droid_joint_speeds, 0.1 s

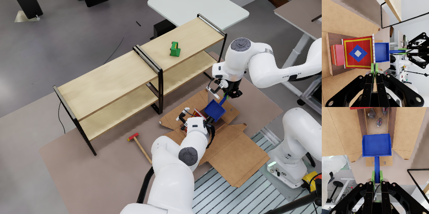R joints 80 -43 -45 -136 -34 97 -40, 365 -275 192, -1 -6 -100, 100 2 -1, 16. L joints -65 -2 16 -149 26 202 -90, 323 -112 162, 38 -72 -58, 1 -62 78, 5. Camera 9 392 1150, 44 -32 -84, -60 -80 0

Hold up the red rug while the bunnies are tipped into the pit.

[-0.40, -0.67, -0.28, -0.27, -0.02, 0.23, -0.39, 1.00, 0.00, 0.00, 0.00, 0.00, 0.00, 0.00, 0.00, 1.00]
